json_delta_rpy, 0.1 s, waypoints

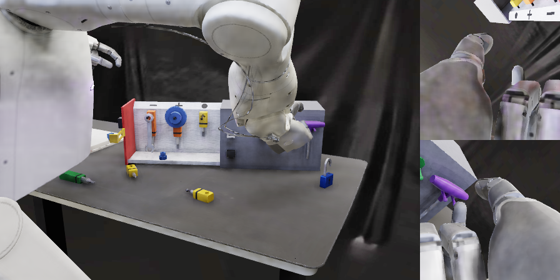R 497 -438 174, 97 18 16, -19 15 97, 24, tips -43 -83 196, -39 -112 194, -23 -77 97, -3 -80 91, 15 -86 82. L 425 82 275, 20 -80 -57, 95 29 -7, 44, tips -46 73 199, -45 125 199, -20 77 100, 0 78 93, 19 82 85. Camera -416 -695 397, 84 46 -29, 48 -87 0

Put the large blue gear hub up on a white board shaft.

{"right": {"position": {"x": -0.8, "y": -0.1, "z": 0.7}, "grip": 0.29, "thumb": {"thumb_x": 0.3, "thumb_y": -0.7, "thumb_z": -0.3}, "index": {"index_x": 0.2, "index_y": 0.6, "index_z": -0.2}, "middle": {"middle_x": 0.0, "middle_y": 0.0, "middle_z": 0.1}}, "left": {"position": {"x": -13.8, "y": -53.4, "z": -33.2}, "rotation": {"roll": 11.2, "pitch": -2.5, "yaw": -14.6}, "grip": 0.49, "thumb": {"thumb_x": 0.1, "thumb_y": 0.2, "thumb_z": 0.0}, "index": {"index_x": 0.1, "index_y": -0.3, "index_z": -0.1}}}
